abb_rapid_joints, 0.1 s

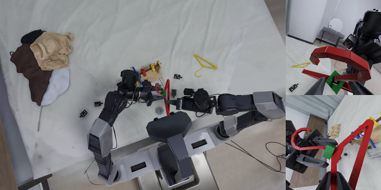R joints 66 71 -54 1 -14 63, 230 -60 424, 46 75 -48, -3 -53 -85, 9. L joints -45 107 -108 39 -47 23, 274 -48 431, -27 -89 -36, -90 11 41, 39. Camera 173 82 1302, 14 -5 -99, -34 -94 0
T_ROB_R: MoveAbsJ [65.8,71.0,-53.6,1.2,-14.3,63.2], vmax, fine, tool0;
T_ROB_R: g_MoveTo 9.0;
T_ROB_L: MoveAbsJ [-44.8,107.3,-108.2,38.7,-47.4,23.3], vmax, fine, tool0;
T_ROB_L: g_MoveTo 39.3;

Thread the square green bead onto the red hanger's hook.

T_ROB_R: g_MoveTo 0.0;
T_ROB_L: MoveAbsJ [-43.7,106.8,-109.1,40.8,-48.2,24.3], vmax, fine, tool0;
T_ROB_L: g_MoveTo 40.0;
